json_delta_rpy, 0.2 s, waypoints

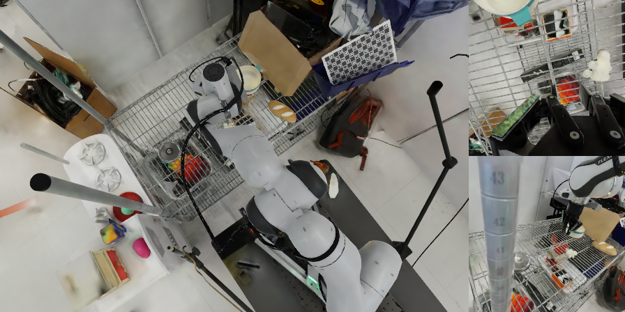R 761 -3 72, 6 -4 -100, -98 16 -6, 39. Camera 313 212 1271, 19 -13 -97, -54 -84 0

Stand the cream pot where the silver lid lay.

{"arm": {"position": {"x": 4.4, "y": -75.2, "z": -0.5}, "rotation": {"roll": 1.2, "pitch": -1.8, "yaw": -1.0}}}
